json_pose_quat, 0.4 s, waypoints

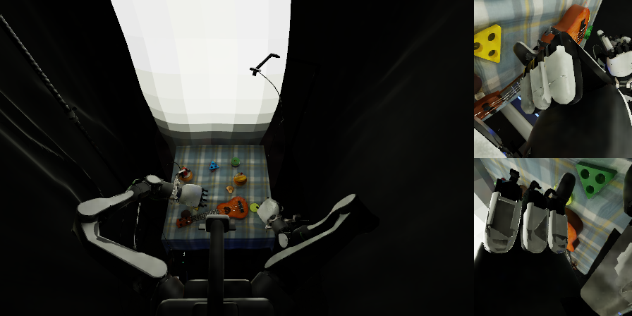R 277 -237 48, 0 -1 -100, -90 -43 0, 55, tips 40 115 72, 44 38 85, 26 79 3, 39 82 -12, 57 74 -22. L 374 129 40, 1 -1 -100, -17 -99 1, 54, tips 21 -112 82, 23 -37 89, 19 -76 14, 35 -76 4, 52 -75 -7. Camera -110 -32 1122, 55 -4 -83, -4 -100 2
{"right": {"position": [0.277, -0.237, 0.048], "rotation": [0.004, 0.846, -0.534, 0.003], "gripper": 0.055, "thumb": [0.040, 0.115, 0.072], "index": [0.044, 0.038, 0.085], "middle": [0.026, 0.079, 0.003], "ring": [0.039, 0.082, -0.012], "little": [0.057, 0.074, -0.022]}, "left": {"position": [0.374, 0.129, 0.040], "rotation": [0.006, 0.997, -0.083, 0.003], "gripper": 0.054, "thumb": [0.021, -0.112, 0.082], "index": [0.023, -0.037, 0.089], "middle": [0.019, -0.076, 0.014], "ring": [0.035, -0.076, 0.004], "little": [0.052, -0.075, -0.007]}}

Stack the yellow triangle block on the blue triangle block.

{"right": {"rotation": [0.004, 0.846, -0.533, 0.004], "gripper": 0.060}, "left": {"position": [0.370, 0.128, 0.013], "rotation": [0.001, 0.996, -0.084, 0.002], "gripper": 0.060}}
